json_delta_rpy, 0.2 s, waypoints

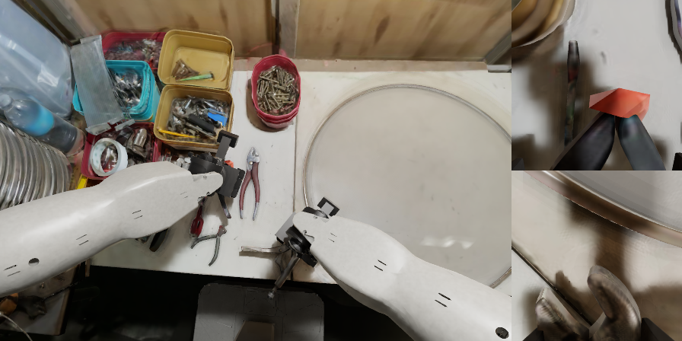R 343 -107 41, -2 0 -100, -59 -81 2, 47. L 488 103 59, 26 5 -96, -26 -96 -13, 76. Base. Camera 297 -53 777, 28 9 -96, 8 -99 -7

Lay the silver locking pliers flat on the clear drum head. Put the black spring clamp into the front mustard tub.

{"right": {"position": {"x": 20.1, "y": -18.4, "z": 19.2}, "rotation": {"roll": -0.3, "pitch": -1.9, "yaw": -0.4}, "grip": 0.02}, "left": {"position": {"x": 4.4, "y": 8.0, "z": 30.3}, "rotation": {"roll": -0.5, "pitch": -0.1, "yaw": -5.3}, "grip": 0.39}, "base": {"forward": -0.8, "left": -0.6, "turn_left": 0.0}}
